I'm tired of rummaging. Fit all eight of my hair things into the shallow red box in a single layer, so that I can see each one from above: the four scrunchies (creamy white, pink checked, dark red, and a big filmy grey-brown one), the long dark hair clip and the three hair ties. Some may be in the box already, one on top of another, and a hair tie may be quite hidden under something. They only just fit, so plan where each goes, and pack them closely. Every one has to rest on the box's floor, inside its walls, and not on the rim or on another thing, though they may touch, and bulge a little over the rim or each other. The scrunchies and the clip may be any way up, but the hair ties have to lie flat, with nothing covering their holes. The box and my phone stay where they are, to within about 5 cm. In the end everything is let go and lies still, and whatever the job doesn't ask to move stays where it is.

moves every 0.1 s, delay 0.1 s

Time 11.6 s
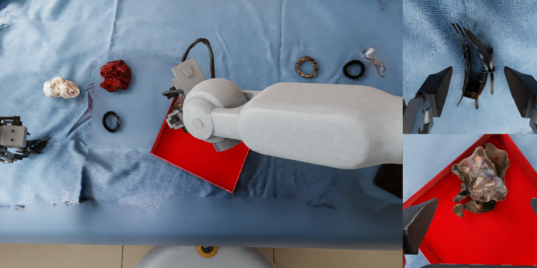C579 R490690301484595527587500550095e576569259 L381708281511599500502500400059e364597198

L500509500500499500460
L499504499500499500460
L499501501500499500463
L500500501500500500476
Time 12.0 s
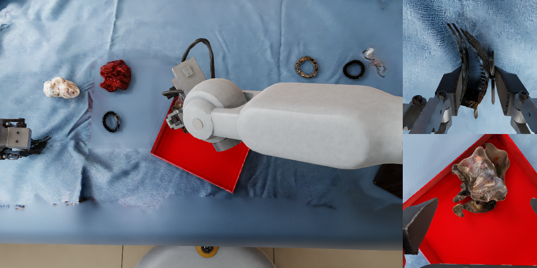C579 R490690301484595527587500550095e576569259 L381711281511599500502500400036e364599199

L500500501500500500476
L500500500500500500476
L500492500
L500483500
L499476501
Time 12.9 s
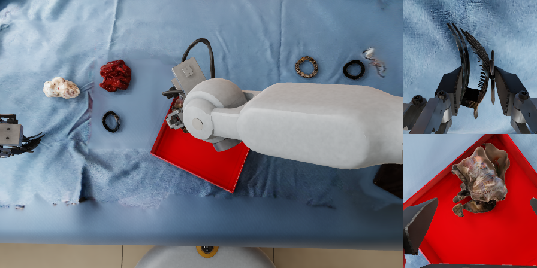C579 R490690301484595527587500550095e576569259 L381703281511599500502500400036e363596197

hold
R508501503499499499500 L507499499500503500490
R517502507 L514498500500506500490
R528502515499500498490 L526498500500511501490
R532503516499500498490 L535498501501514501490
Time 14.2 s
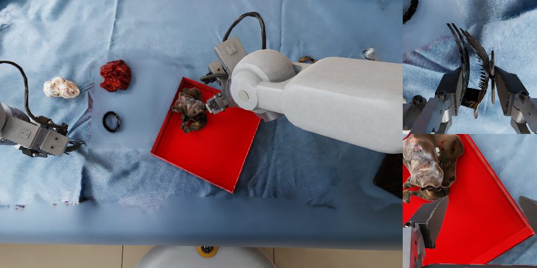C579 R511692309486597521585500553075e582562257 L409701281508600497462500408036e367600204

R524502512499499498494 L532498501500515500490
R522501512499500499495 L530498501500513500490e506499516
R523501512499500499493e496488500 L529498500500512500490e506498516
R524501512499499498494e492485501 L532497501500514500490
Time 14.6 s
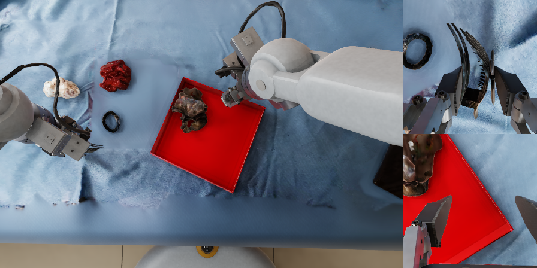C579 R518693312487597520584500554069e583560256 L420701280507600495447500415035e369602209

R523500513 L531498500500513500490
R523501512500500498493 L529498500500512500490
R524502511499500499494 L531498500500514500490
R523502511499500499495e492491501 L530498500500512500490e509496520
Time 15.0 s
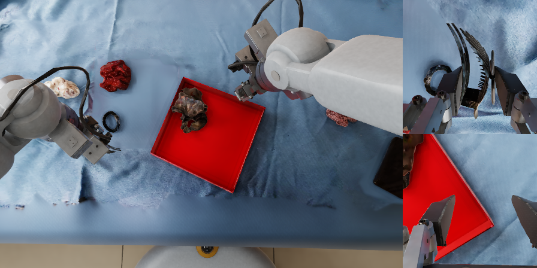C579 R527693315488598518583500556060e581556257 L433700280506600494431500427035e373603216

R522502511499500498493e489489502 L528498500500512500490e510494521
R524501512500499497494 L531498502500514500490
R523501512 L529498501500513500490
R522501511499500499493 L528498500500512500490
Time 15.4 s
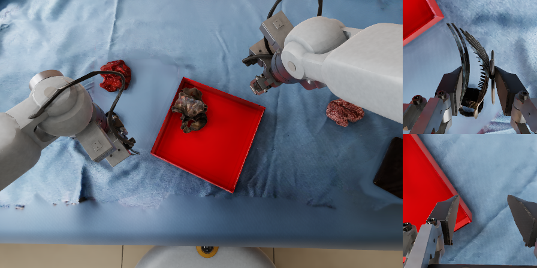C579 R534694318489598516582500557053e579554257 L444699280505600493420500440035e378603223

R523502511498499499494e492496502 L531498500499514500490e516493524
R522502510e489495503 L529499501499512499490e515489525
R523501511500500498493 L525498503500512500490
R523501512499499498494 L529499502500514500490
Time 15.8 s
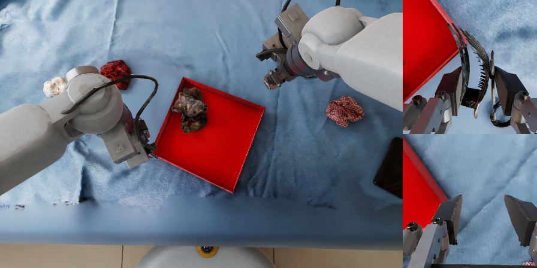C579 R542695321490599514582501558046e578553257 L458698280504600491410500457035e385602233

R521501511 L529498501500512500490
R521503509500500498494 L526503501500511500490e519491522
R522503509499500499495e494503502 L529508501500513500490e524489525
R519503507e492501503 L522506501500510500490
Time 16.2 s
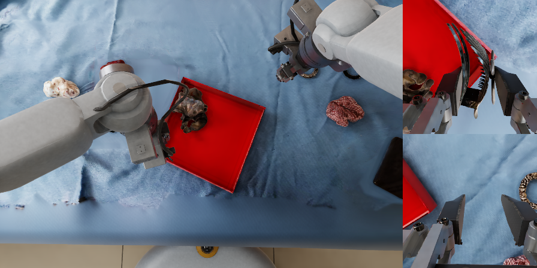C579 R548695325491599513581500559040e577554258 L468699280503599490404500471035e392601240

R518502509500500498495 L507516502500504500490
R518502508499499499500 L499528503
R519502508499499499495 L500527498e508503504
R518502507 L499519498e506498505
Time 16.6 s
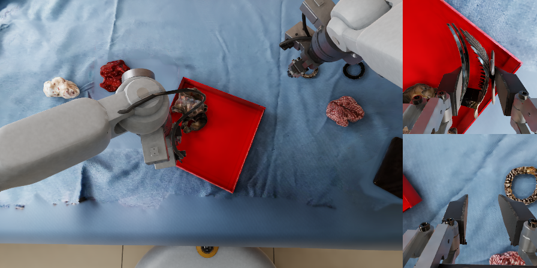C579 R556695327491599511580501560033e575555259 L474706280502599490402500481035e398602244

R515502506 L499508502500500500514
R514503505499500498500e493504502 L499503502500500500510
R512502505499500498495e492504503 L500500501500500500508
R511502506500500499496
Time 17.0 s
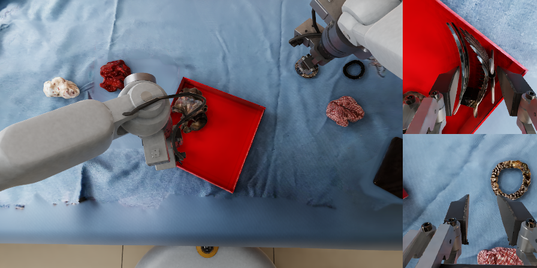C579 R561696329492599509580501560031e575557259 L474710280502599490402500480044e399601245

R511502505 L501491501
R510502503 L500483502e498485505
R507501502500500499500 L499475504e496480505
R506501502e494502502 L498475503
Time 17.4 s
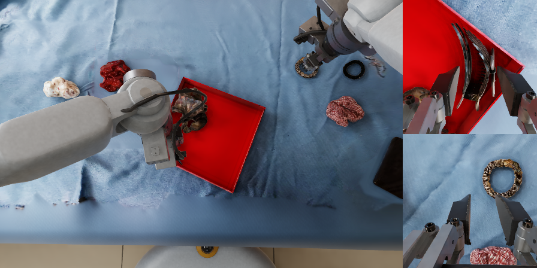C579 R564696330493599509580500560028e574558259 L474705280502599489402500481044e399598246

R505502501e493502502 L498478501
R504501502 L499483501
R503501502 L499486502e499484504
R502501501 L499490501e500483505
